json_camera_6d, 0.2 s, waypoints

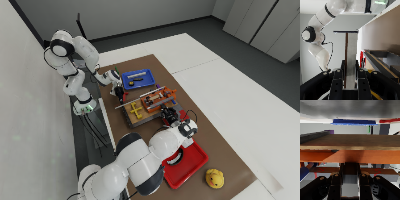R 109 57 1002, -44 -71 54, -90 36 -26, 25. L -223 32 991, 32 75 -58, -2 62 79, 21. Camera 951, 0 -61 -79
{"right": {"position": [0.109, 0.057, 1.002], "rotation": [0.011, 0.600, 0.800, -0.896, 0.361, -0.258], "gripper": 0.025}, "left": {"position": [-0.223, 0.032, 0.991], "rotation": [-0.948, 0.237, -0.213, -0.022, 0.618, 0.786], "gripper": 0.021}}

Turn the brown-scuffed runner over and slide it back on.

{"right": {"position": [0.108, 0.060, 1.006], "rotation": [-0.007, 0.615, 0.789, -0.901, 0.338, -0.271], "gripper": 0.000}, "left": {"position": [-0.234, 0.037, 0.980], "rotation": [-0.933, 0.287, -0.216, 0.004, 0.610, 0.792], "gripper": 0.000}}
